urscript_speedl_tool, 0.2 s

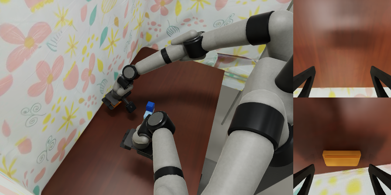R -159 895 634, -25 94 23, -67 0 -74, 88. L -18 759 308, 0 100 -2, 91 -1 -40, 89. Camera 930, 0 81 59, 100 0 0

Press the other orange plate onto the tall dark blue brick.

speedl(in_tool([0.011, 0.000, 0.039, 0.00, 0.00, 0.00]), a=5) # right
rq_move(18) # right
speedl(in_tool([0.000, 0.000, 0.000, 0.00, 0.00, 0.00]), a=5) # left
rq_move(2) # left
